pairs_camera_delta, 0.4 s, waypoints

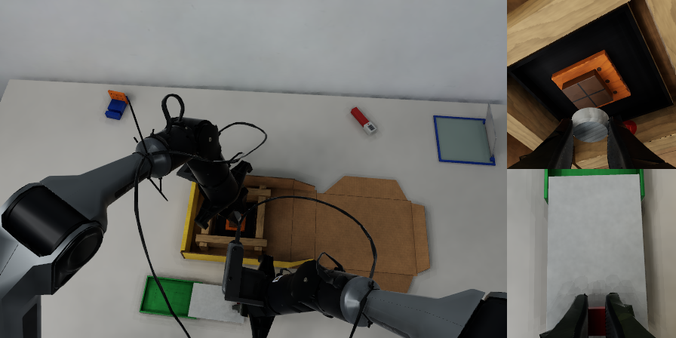R -23 239 761, -51 34 79, 11 -88 46, 10. L -34 87 820, 28 61 74, 57 -73 39, 20. Camera 821, 0 -46 -89

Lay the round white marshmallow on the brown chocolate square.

R: position x=+0 y=+0 z=+0 grip=-10 | L: position x=-1 y=+9 z=+14 rotation rx=+0.6 ry=-0.2 rz=-0.3 grip=-2
